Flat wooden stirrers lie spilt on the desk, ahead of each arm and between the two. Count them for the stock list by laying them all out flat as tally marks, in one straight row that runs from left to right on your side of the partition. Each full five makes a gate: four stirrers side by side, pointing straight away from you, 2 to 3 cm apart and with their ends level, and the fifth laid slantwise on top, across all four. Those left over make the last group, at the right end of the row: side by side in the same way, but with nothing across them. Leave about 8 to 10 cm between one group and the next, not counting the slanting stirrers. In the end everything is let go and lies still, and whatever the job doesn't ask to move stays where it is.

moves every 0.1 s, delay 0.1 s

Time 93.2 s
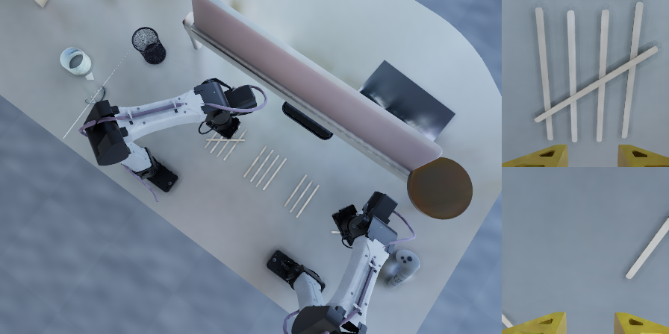C584 R570719228500600501540501408021 L475713306500600500583500444023

R526493483499516501500 L457486520499504500500
R525495483498516502500 L457486520500505500500
R515498488498511502500 L469491512500505500500
R513499490498511502500 L472492510500505500500
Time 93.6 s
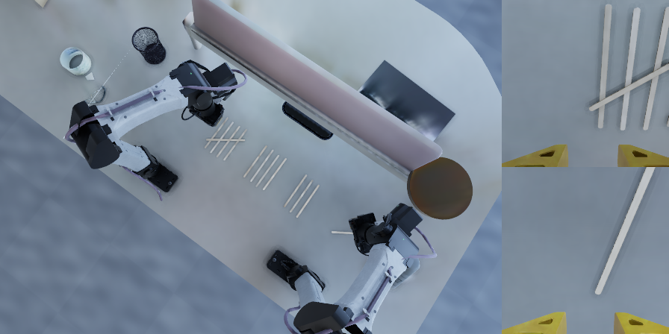C584 R579716223501600501524501403021 L464708315499600500583500445023

R512498490499511502500 L472494509499505501500
R514498489499512502500 L469492510499503501500
R508499492499508502500 L478493505499504500500
R505500494499508502500 L481493504500504499500
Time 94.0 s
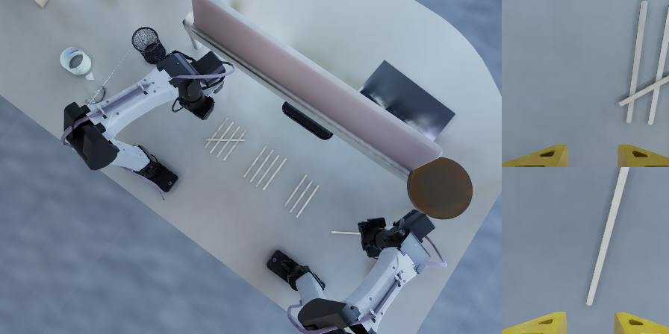C584 R584715221500600501514501401021 L457707319498600499583501444023

R505501494499508502500 L483493504500503499500
R506500494499510502500 L482493505
R505501494499509502500 L484493504
R503501495499508502500 L486492503
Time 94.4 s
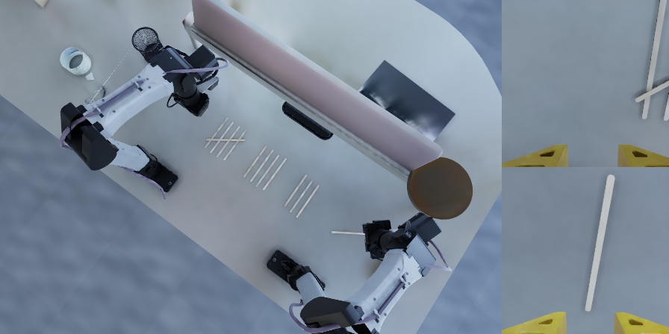C584 R587714220500600501507501400021 L454706321497600498582501443023

R501501496499506502500 L489492501
R501501496499506502500 L489492501501502498500
R502501495499508502500 L489491502501502498500
R503501495499509503500 L488491503
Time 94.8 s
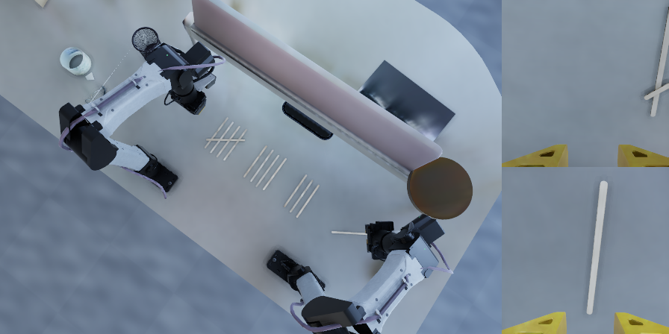C584 R588714219501600501502501400021 L451706322497600497581501442023

R502501496499507503500 L490491502501501498500
R500502497499505502500 L493491501502501497500
R498502498499503502500 L495492500502501497500
R498502498499503502500 L495492500502501497500
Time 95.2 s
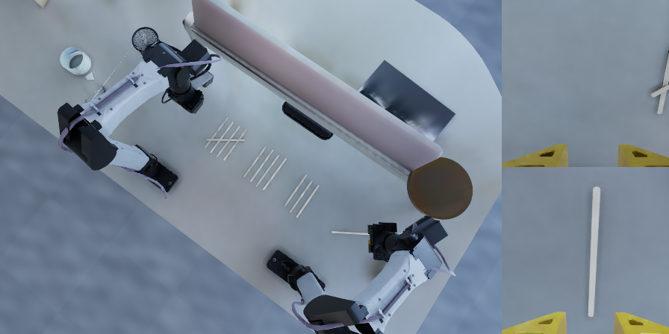C584 R589714219500600501497501400021 L450706323497600497581501442023

R498502498499502502500 L495492499
R498502498499502502500 L495493499
R498501498 L496494499
L497498499
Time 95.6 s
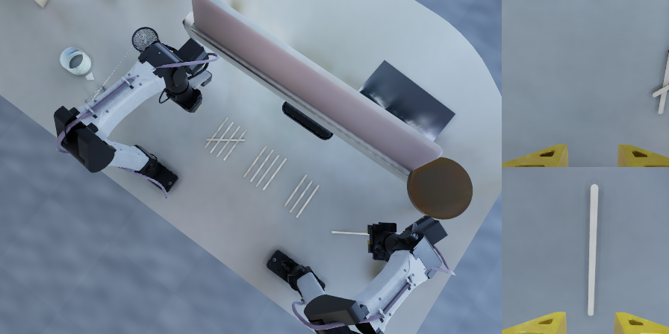C584 R589714218499600500496500400021 L449704323499600499581501442023

L498500498
L499501498
hold
hold
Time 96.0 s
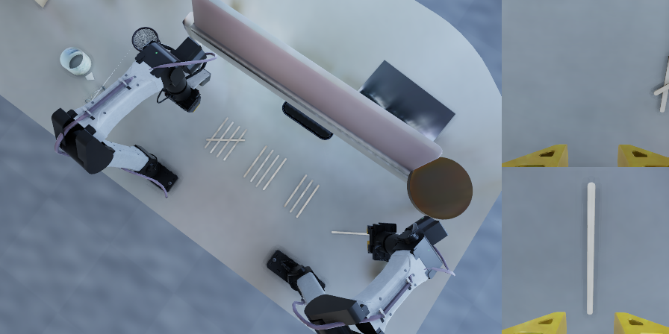C584 R588714218499600500495500400021 L448704323499600499581501441023

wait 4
R495512500
R489523501
R484535500
R478540497498501503500
R482527498
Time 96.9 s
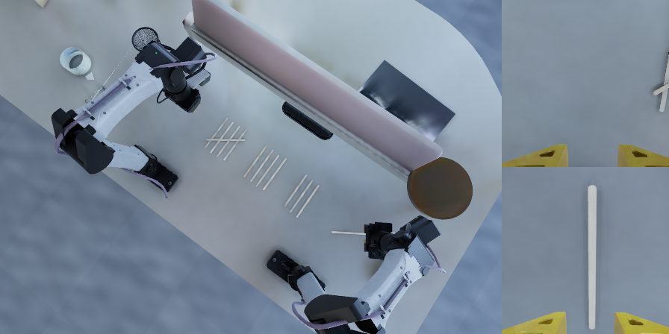C584 R588721218500600500493500400021 L448703323499600499581500441023

R485526498
R489527500
R487529499
R486523497498499503500
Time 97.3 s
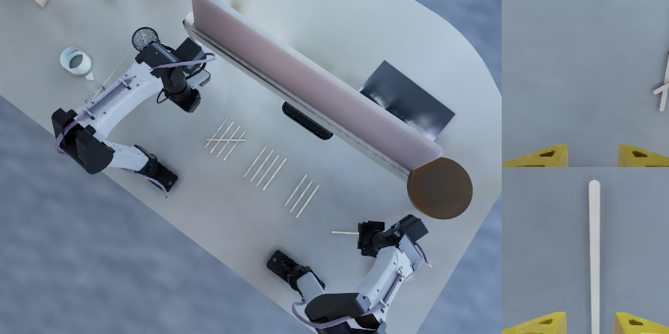C584 R586728219500600501492501400021 L448704323499600499581500441023

R488519497
R489518498
R489519498
R488519497498499503500
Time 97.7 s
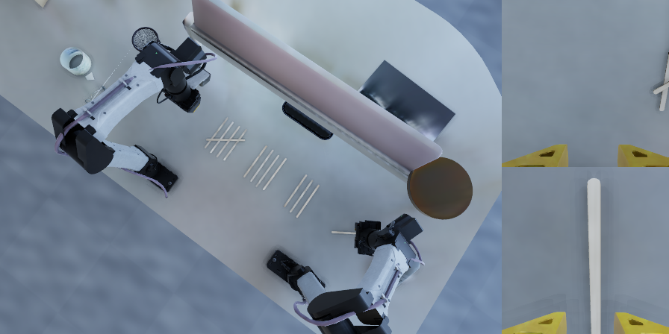C584 R586732219500600501491501400021 L448704323499600499581500441023

R489517497499499502500
R489516497
R489516497499498502500
R489516497498498503500
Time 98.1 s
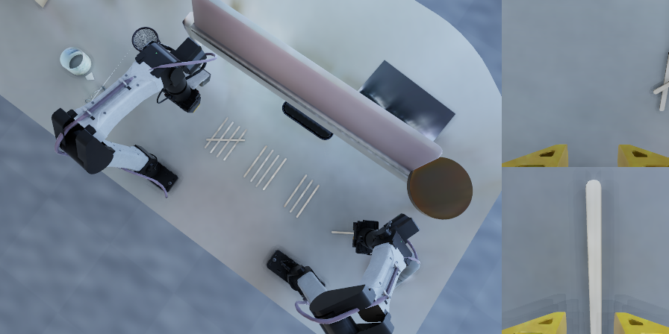C584 R586735219500600501491501400021 L448704323499600499581500441023

R488513497498498503500
R489510497498498502500
R489508497
R490508498
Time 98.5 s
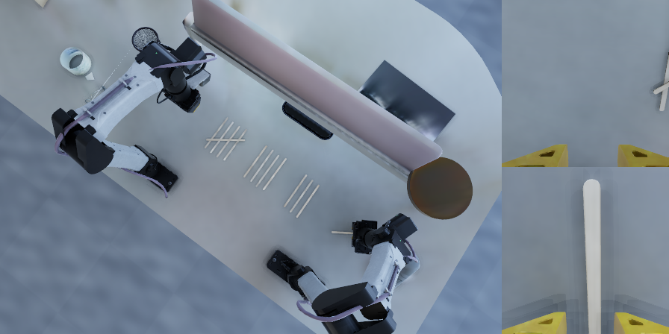C584 R585737218500600501491501400021 L448704323499600499581500441023

R489508498
R490507498
R492505497
R496502498
R498501499
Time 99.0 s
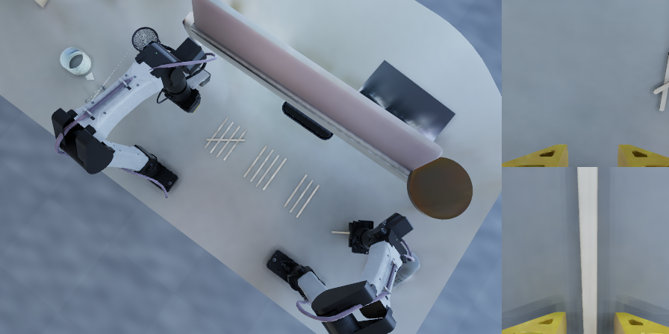C584 R583739218498600500492499400021 L448704323499600499581500441023

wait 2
R499501499500500500495
R499502500500500500495
R499502499500500501490
R499502499500500501491
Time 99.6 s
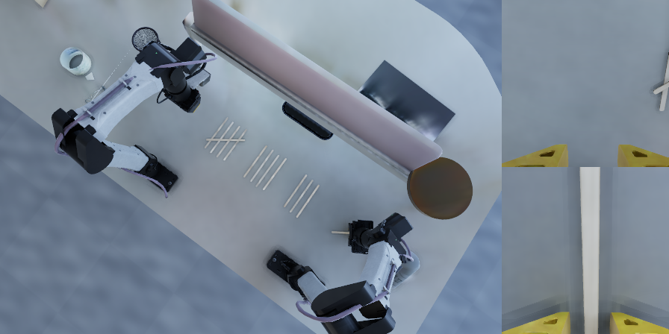C584 R583739218499600500493500400016 L448704323499600499581500441023

R501498501501500500493
R504495503501500499495
R500487508502500498495
R496480513502500498495
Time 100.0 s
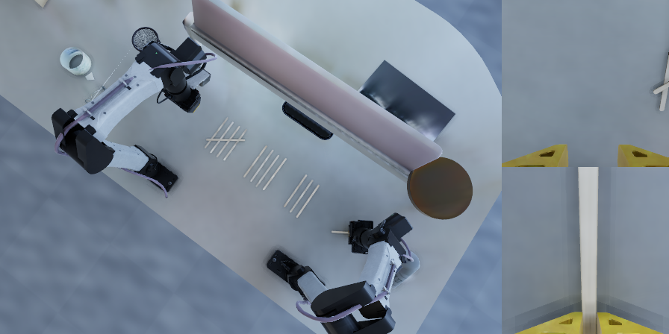C584 R583739218499600500493500400005 L448704323499600499581500441023

R488475521503501497500
R484473527503502496500
R482475530504503496505
R481477531504504496500
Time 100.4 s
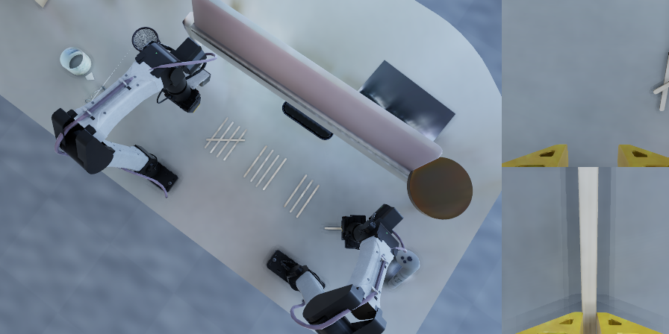C584 R575735223498600499497499400005 L448704323499600499581500441023

R481479531504504496500
R480480532503505496500
R479481532503505497500
R479481533503506497500
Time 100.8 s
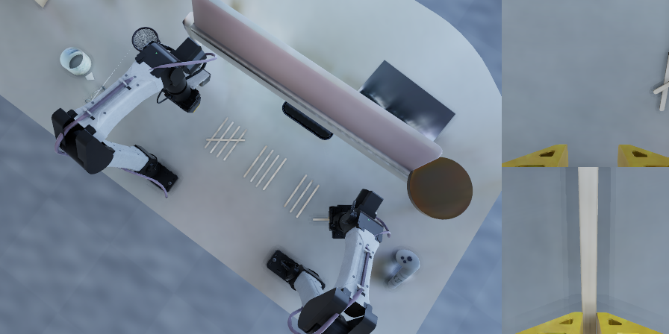C584 R565732231499600499499499400005 L448704323499600499581500441023

R478482532503506497500
R477484532503506497500
R475487531502505498500
R475489531501505498500
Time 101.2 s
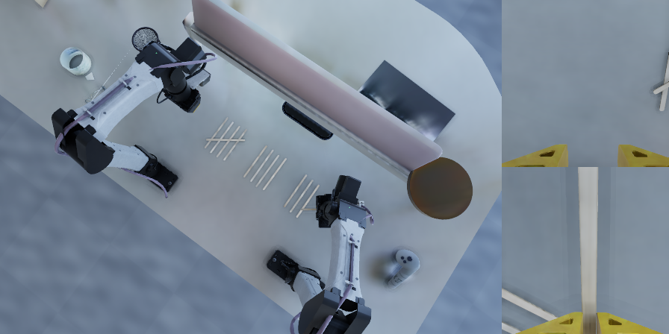C584 R554729240500600500499500400005 L448704323499600499581500441023

R474490531501505498500
R474490531501505499500
R474491531501505499500
R474492532501505499500
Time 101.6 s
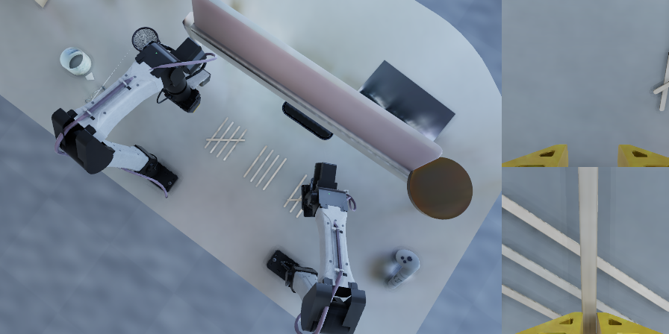C584 R543728248499600499500499400005 L448704323499600499581500441023

R472493532501505499500
R471493532501505499500
R471494532501504499500
R471494532501504499500
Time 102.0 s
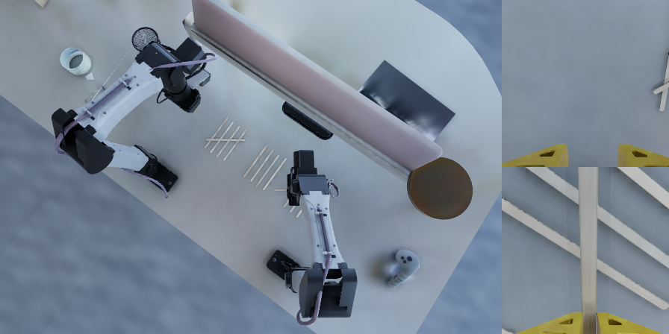C584 R532728256499600499499499400005 L448704323499600499581500441023

R471495532501504500500
R470497532501504500500
R470499532501503500500
R470501530501503500500
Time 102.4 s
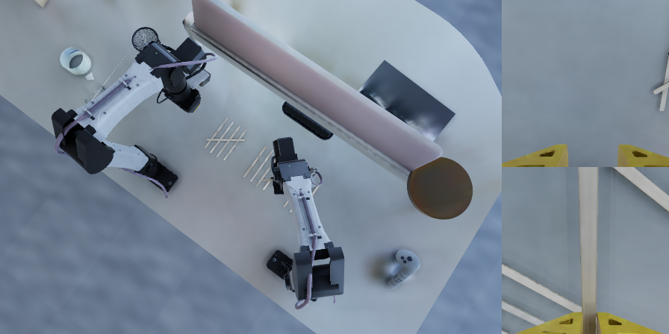C584 R521728265500600498499498400005 L448704323499600499581500441023

R480499522501503500500
R484501519
R486502518
R486503518
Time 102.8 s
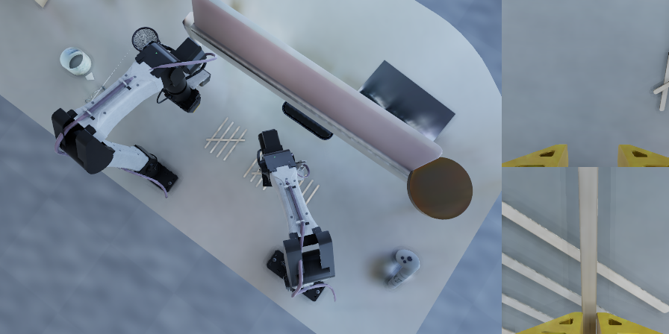C584 R513730270500600498498498400005 L448704323499600499581500441023

R488504516
R492504515501501501500
R494503514
R495504513
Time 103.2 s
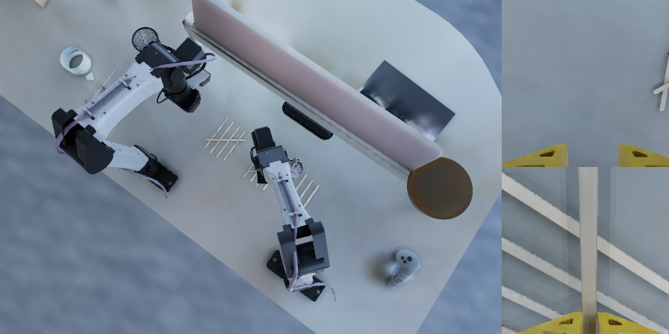C584 R510733272500600496498496400005 L448704323499600499581500441023

R495504513
R496502512
R497502510
R497503509
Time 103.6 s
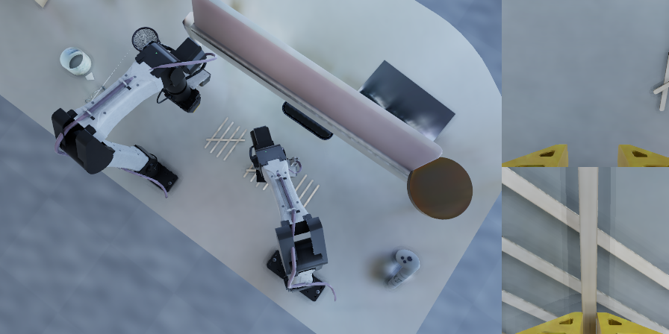C584 R509735273500600496498496400005 L448704323499600499581500441023

R497503509
R498503507
R499502506
R499502506
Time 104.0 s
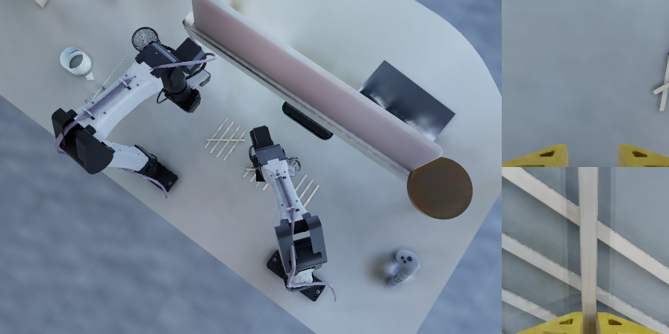C584 R509736274500600498498498400005 L448704323499600499581500441023

R499502505
R499501505
R499501505
R499501505
R499500505
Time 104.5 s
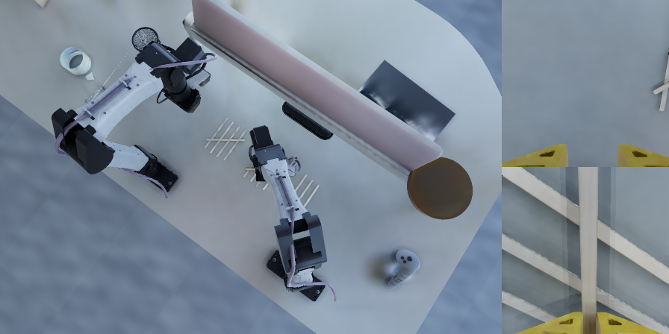C584 R509737274500600497498497400005 L448704323499600499581500441023

R499497506
R500496505
R500498503
hold
